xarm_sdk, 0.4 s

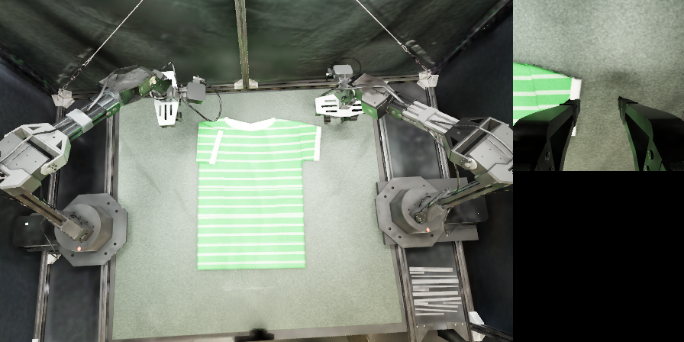R 277 -259 67, 0 1 -100, 0 -100 -1, 39. L 329 203 74, 2 -17 -98, 100 0 2, 36. Camera -66 -8 996, 21 -1 -98, -5 -100 0
right.set_servo_cartesian([277.2, -259.4, 66.9, -179.2, -0.2, 0.0])
right.set_gripper_position(576)
left.set_servo_cartesian([329.3, 202.9, 73.9, 178.6, 9.9, 89.7])
left.set_gripper_position(528)

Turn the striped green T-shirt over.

right.set_servo_cartesian([273.8, -262.7, 62.1, -179.9, -0.3, 0.4])
right.set_gripper_position(585)
left.set_servo_cartesian([325.1, 204.3, 63.5, 179.6, 8.6, 89.5])
left.set_gripper_position(535)
